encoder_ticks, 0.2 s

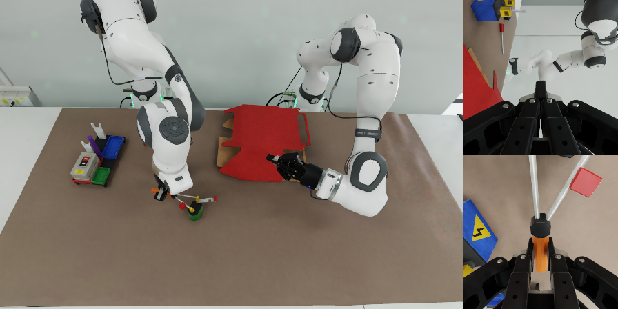R joints 10 24 11 -94 -16 111 -48, 610 -233 82, -6 -22 -97, 97 -24 -1, 18. L joints 1 40 -12 -87 -67 73 37, 546 113 189, -51 -86 0, 0 0 100, 1. Camera 1059 -56 891, -60 5 -80, 3 100 4
2166,2327,2169,975,1865,3305,1499,18,2060,2500,1916,1063,1283,2874,2475,1

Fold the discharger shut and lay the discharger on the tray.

2169,2302,2174,978,1870,3280,1486,0,2060,2500,1916,1063,1283,2874,2475,1
